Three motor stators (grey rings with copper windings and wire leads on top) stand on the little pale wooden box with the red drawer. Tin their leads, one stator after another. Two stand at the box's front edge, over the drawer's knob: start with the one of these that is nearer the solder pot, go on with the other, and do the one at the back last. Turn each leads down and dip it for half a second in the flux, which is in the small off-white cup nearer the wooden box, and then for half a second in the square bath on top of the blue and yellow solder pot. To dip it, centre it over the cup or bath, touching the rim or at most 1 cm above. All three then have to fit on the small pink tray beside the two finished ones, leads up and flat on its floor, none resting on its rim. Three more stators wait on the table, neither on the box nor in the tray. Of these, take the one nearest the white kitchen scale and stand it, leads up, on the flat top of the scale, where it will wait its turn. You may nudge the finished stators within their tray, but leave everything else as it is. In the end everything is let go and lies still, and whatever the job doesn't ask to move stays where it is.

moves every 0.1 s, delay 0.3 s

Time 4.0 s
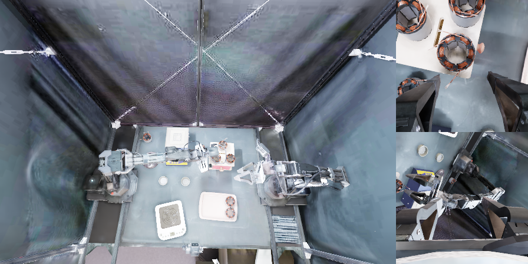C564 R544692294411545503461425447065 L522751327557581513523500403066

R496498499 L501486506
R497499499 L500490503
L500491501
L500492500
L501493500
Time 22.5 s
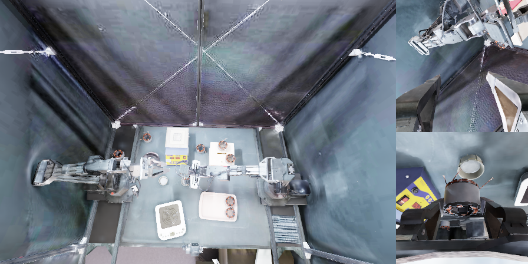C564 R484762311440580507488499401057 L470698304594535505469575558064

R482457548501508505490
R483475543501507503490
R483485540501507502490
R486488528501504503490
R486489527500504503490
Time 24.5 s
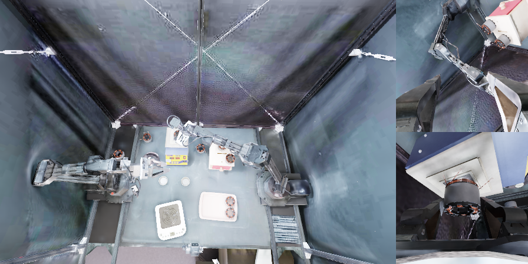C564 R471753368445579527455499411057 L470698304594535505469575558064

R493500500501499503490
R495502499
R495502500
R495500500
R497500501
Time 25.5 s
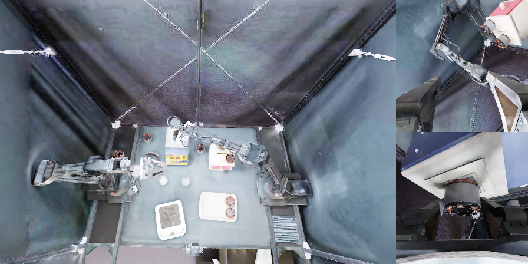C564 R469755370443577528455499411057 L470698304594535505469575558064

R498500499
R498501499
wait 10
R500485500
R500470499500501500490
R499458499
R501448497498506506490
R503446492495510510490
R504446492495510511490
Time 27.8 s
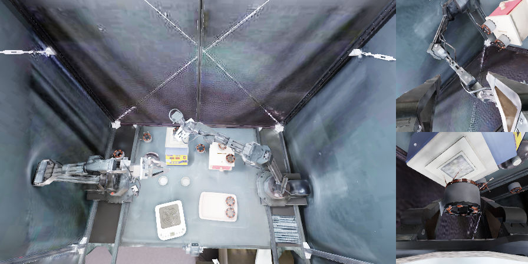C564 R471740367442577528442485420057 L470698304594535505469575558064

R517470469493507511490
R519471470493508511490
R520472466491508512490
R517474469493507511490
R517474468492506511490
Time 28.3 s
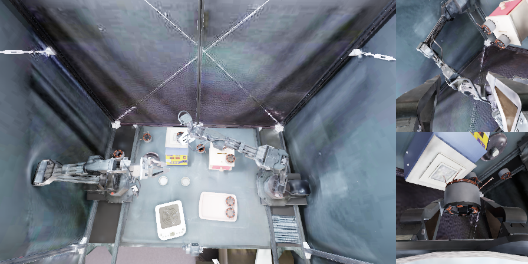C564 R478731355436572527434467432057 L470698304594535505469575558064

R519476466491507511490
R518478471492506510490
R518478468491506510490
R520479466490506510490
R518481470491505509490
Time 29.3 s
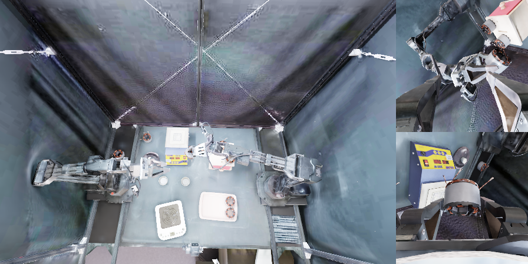C564 R494719327424562521435430470057 L470698304594535505469575558064

R518485469483507511490 L524511501
R516487470483507511490 L526510500
R514490475483507510490 L523508500
R511491478483507509490 L522507500
R508493481483507509490 L519504499
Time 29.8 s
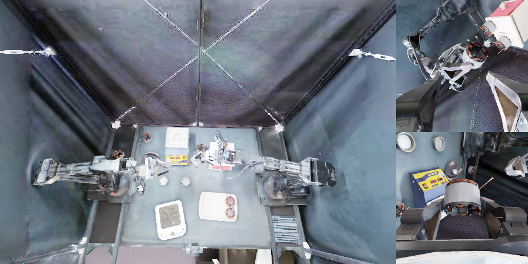C564 R501714316419556516443418493057 L476701304593536505468575558064

R506495482482507509490 L517503500
R504498487490504505490 L509500499
R500498491490504505490 L508501499
R497500491487505506490 L509499499
R498500493490504505490 L507499499
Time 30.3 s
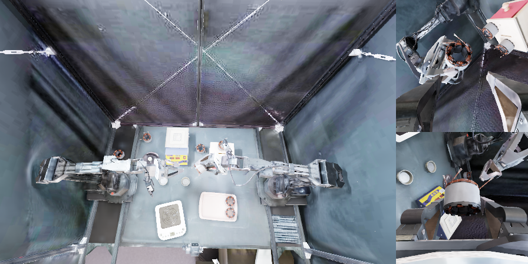C564 R505710307413548512456414527057 L485705305593536505468575558064

R496502495490504505490 L506498499
R494503497487506506490 L506498499
R495502498490505505490 L505498499
R495505499489505504490 L504498498
R494506499486506505490 L505498498
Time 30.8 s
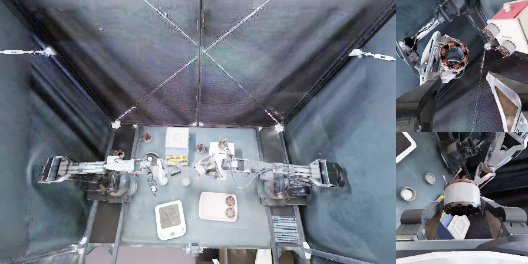C564 R504710306411544511465418545057 L488706305593536505468575558064

R493507498482507506490 L505498499
R493507498481507507490 L505497499
R495507498489504504490 L503497498
R497505498496502501490 L501496499
R499505499 L500495499
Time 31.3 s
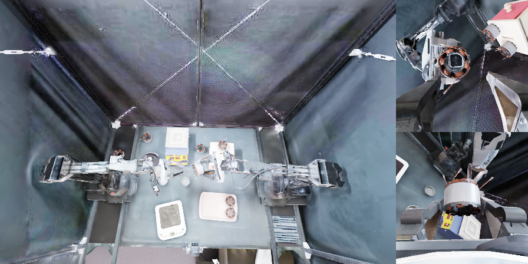C564 R501710306408537511481431570057 L490707305593536505468575558064

R499505497 L500496499
R499505498 L500496498
R499504498 L500497498
R499505498 L500498499
R499502498 L500497499
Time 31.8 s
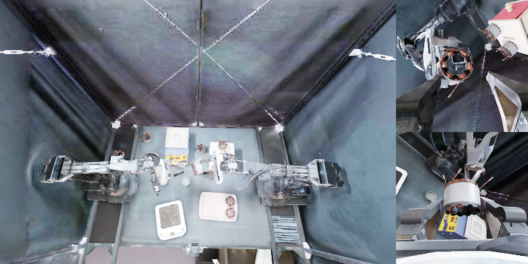C564 R501710306408536512484434574057 L490707305593536505468575558064

R500502500
hold
hold
hold
hold
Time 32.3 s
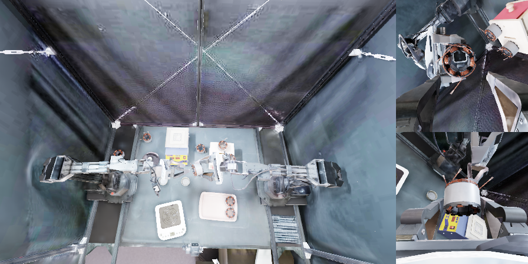C564 R501711306408537512482434573057 L491707305593536505468575558064

hold
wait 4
L510503499498499499500
L521506498496499498500
L529511499497499499500
L531513500
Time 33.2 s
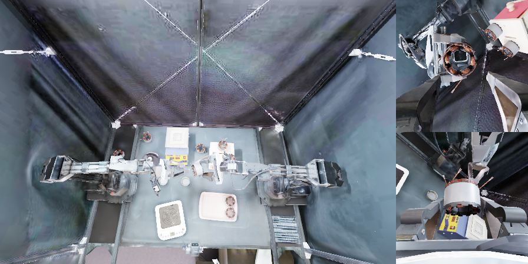C564 R501711306408537511482434573057 L491706305594535505469575558064

L525512500
L519509501
L511505501
L505504500
L501503500
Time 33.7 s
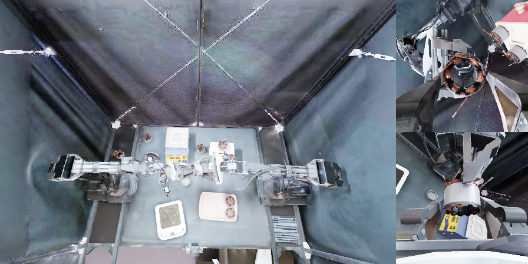C564 R501711306408537511482434573057 L502710305594534505469577556064

hold
L501503501
L501502500
L500502501499500501479
L500501500500500501479
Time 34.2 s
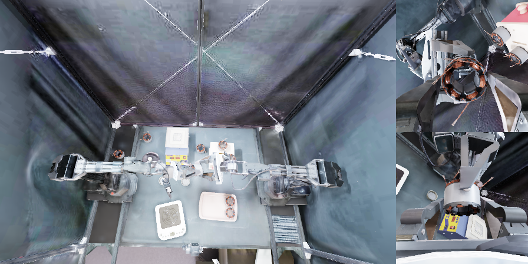C564 R501711306408537511482434573057 L503710305594534505470577556064

L500501500500500500488
L501500500500500500488
L500501501500500500488
R500500500500500500514 L500501501
R499500499500499500509
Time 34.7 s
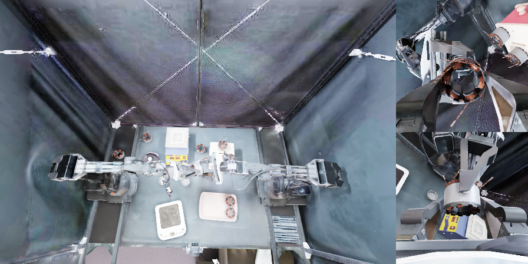C564 R501711305408537511482434573057 L503711305594534505469577555057

R499500500500500500507
hold
hold
hold
R514494498 L491503500498499501490
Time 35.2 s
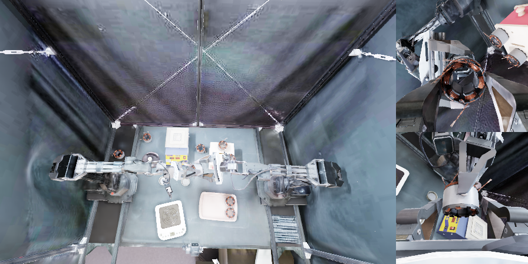C564 R501711305408537511483434573064 L503711305594535505469577555057

R528489496 L484508499496498502490
R532488496 L480509500495498502490
R534488494501499499500 L490513491492499505490
R536490494 L500517484487498507490
R531494494 L504515481487499507490
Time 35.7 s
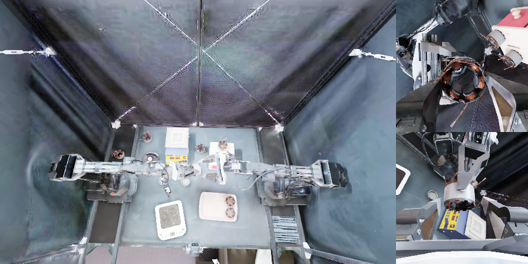C564 R507707305407536511483433573065 L500714305593536505466579552057

R531494493501499497500 L511514480488499508490
R533493491501498497500 L516512480486497508490
R528494490501497497500 L515510483488497507490
R528496490500497496500 L517511480487497509490
R529494489501497496500 L521510478485495510490
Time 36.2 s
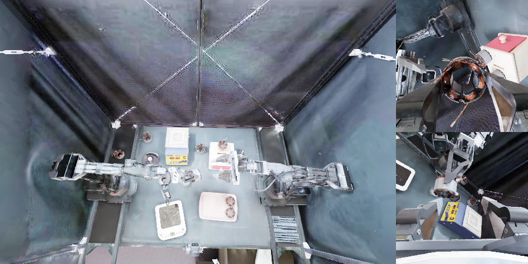C564 R522699302407536511483432572065 L502721298588547500456583534057

R529494489501497496500 L524513475483493512490
R526493489501497496500 L524513473484493513490
R521494491502497496500 L524513473485492513490
R518493492502497497500 L523513474485491513490
R514494494502497498500 L524512474486490513490
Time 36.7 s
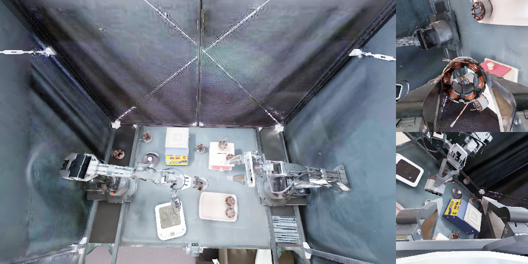C564 R534694299408538508478432570065 L510727289580559495442580513057

R512494495502497498500 L523512474486489513490
R510495495501498497500 L524511475487488513490
R508497496501498497500 L523511474488488513490
R507498496501498497500 L522513475489487513490
R505499497501498497500 L521513475490486513490
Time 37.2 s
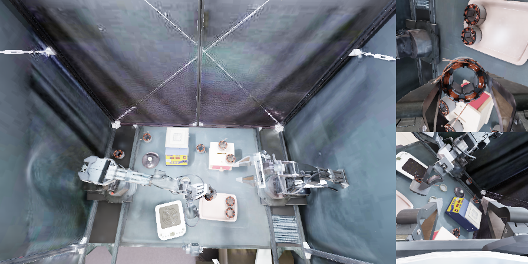C564 R543690296409540506474431567065 L521736277565575491425563483057

R504500497502498497500 L520514476490485513490
R503499497502499497500 L519516479491485513490
R502499497502499497500 L516519482493484512490
R502501497501498497500 L513521485493484512490
R499502499 L509520490494483510490
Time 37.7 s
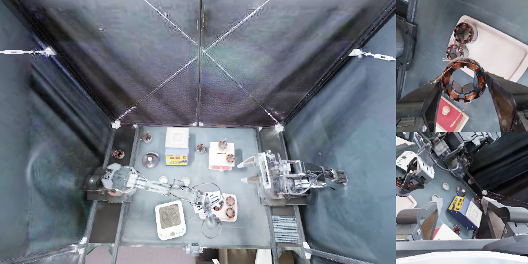C564 R547688295409542504471430565065 L531747266549587491420540456057

R497503501 L506519493494483509490
R497502502 L504515496494482505490
R497503502 L502512498493482502490
R496502502 L501507499493482500490
R497503501 L500507500493482500490
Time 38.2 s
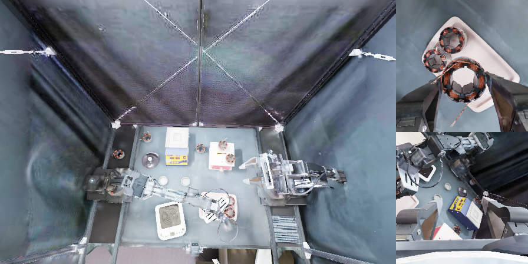C564 R548687294410543503468430564065 L534761262535593493430521431057

R497504501 L499507500493482501490
R498502500 L499507501494483501490
L499501501496489500490
L499499501496489500490
L498499501495486501490
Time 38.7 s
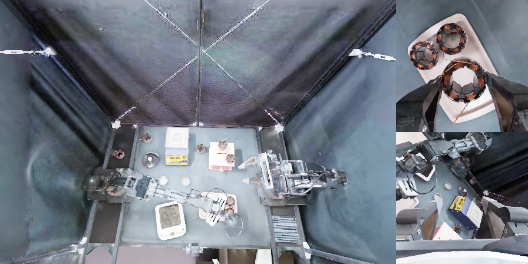C564 R547688294410544503468430564065 L535767261535593492453510412057

L498499501496489501490
L499499502496489500490
L499499503495487500490
L499498503497491500490
L499497504499496500490
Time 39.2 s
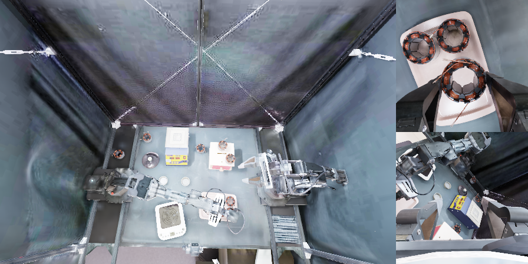C564 R547688294410544503468430564065 L535770260535593492469504405057

L500495503
L500494504
L500492504
L500491504
L500492504
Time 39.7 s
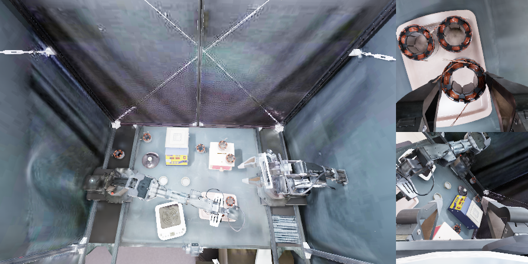C564 R547688294410544503468430564065 L534772260535593492477500403057

L500491503
L500492503
L501491502
L501490502
L501492501
L501493500
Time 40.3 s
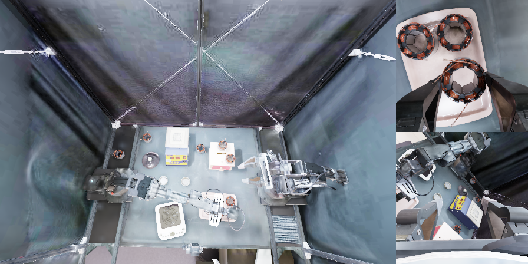C564 R547688294410544503468430564065 L534772260534594492478500402057

L500497500
L501498500
hold
hold
hold
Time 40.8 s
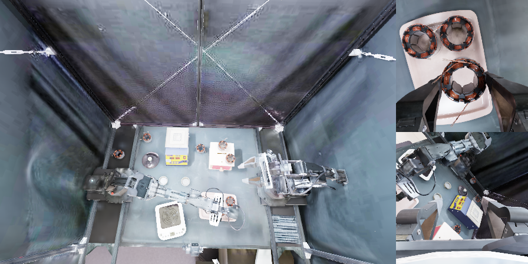C564 R547688294410544503468430564065 L534770261535593492478500402057

L500514499
L500529500
L498536499
L497538500
L497535500
L496533501501500503490
L496526501501500503490
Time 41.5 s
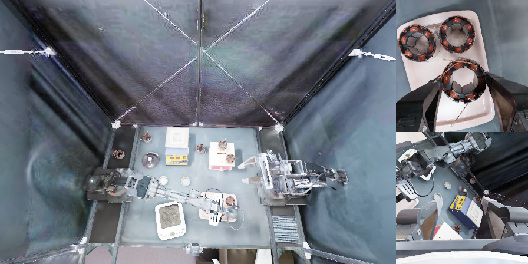C564 R547688294410544503468430564065 L535775261538592491478500402057

L496522500501500503490
L496519499501500503490
L496518500501500503490
L496518499501500503514
L496518499501500503509
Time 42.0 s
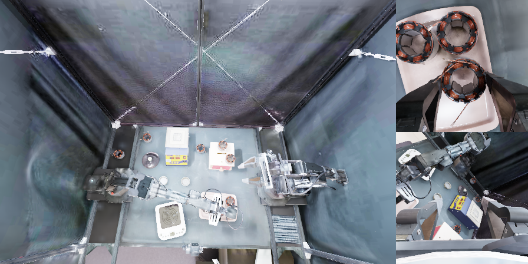C564 R547688294410544503468430564065 L535779261538592492478500402057

L496515499500500503507
L497511498
L497507499
L499503499
L495483500
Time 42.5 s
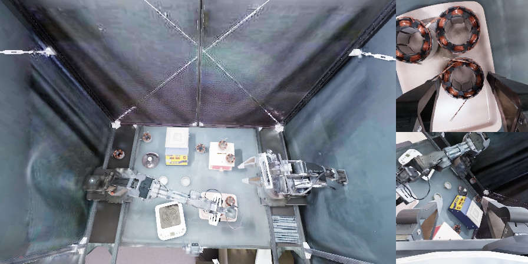C564 R547688294410544503468430564065 L535782261537593492479500402064

L492462502
L493441509500499497500
L496428515499498494500
L499434530499495492500
L501444545499492492500
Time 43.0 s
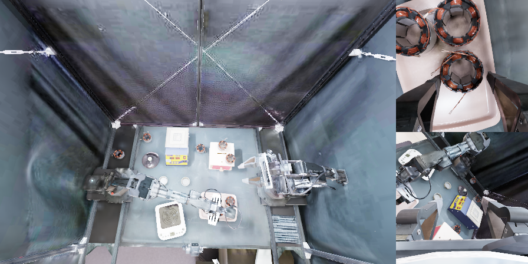C564 R547688294410544503468430564065 L532779262533594493479500402064

L504458551499491493500
L505466549499491494500
L505471543500492494500
L505473540500493494500
L505473540500493493500
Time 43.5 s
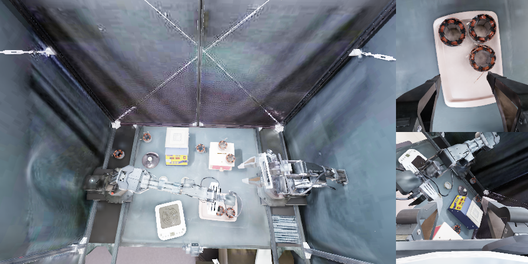C564 R547688294410544503468430564065 L532758278542591495489500401064

L505474541500492494500
L505474542500493494500
L506474543500492494500
L507470542500492492500
L508468540500493492500
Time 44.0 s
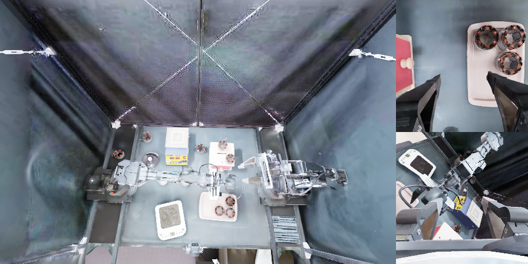C564 R547688294410544503468430564065 L534753292546589500498500400064

L508468542501493492500
L508468541501493492500
L508471543501493492500
L509474542501493493500
L509479537501494494500
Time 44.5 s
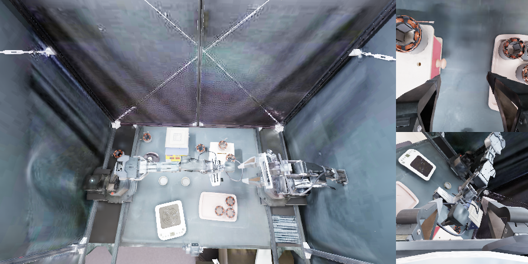C564 R547688294410544503468430564065 L536747311551586506511500401064

L507485529501496495500
L508498520501497497500
L509504514501498497500
L510507511501499497500
L509505510501499497500
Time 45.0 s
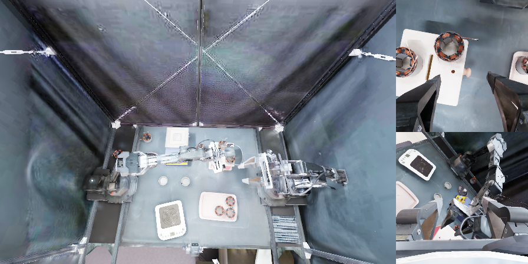C564 R547688294410544503468430564065 L538741324556582510519500402064

L507503510501499497500
L507501510501499497500
L505502510
L505503510
L506502509
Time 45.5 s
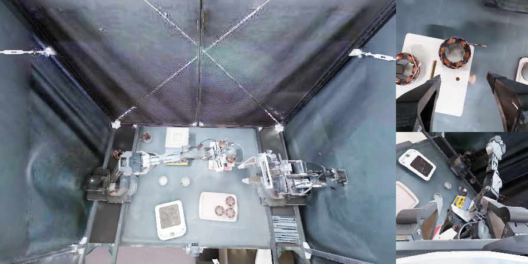C564 R547688294410544503468430564065 L542744327558581512520500402064

L505499507
L503496506
L503494505
L503494505
L502496505
